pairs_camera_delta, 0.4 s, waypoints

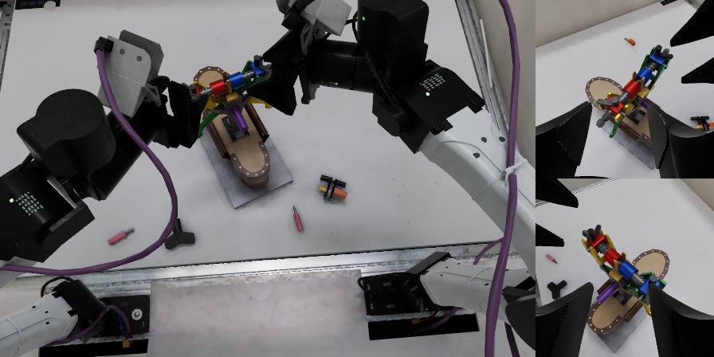R -9 -154 578, -91 -23 35, 36 -86 36, 59. L -119 -123 557, 43 -76 48, 90 40 -17, 60. Camera 804, -1 -33 -94

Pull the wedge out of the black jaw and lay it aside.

R: position x=+1 y=+0 z=-2 rotation rx=+0.1 ry=-0.3 rz=-0.2 grip=+1 | L: position x=+0 y=-1 z=+0 rotation rx=+0.0 ry=-0.2 rz=+0.0 grip=+1
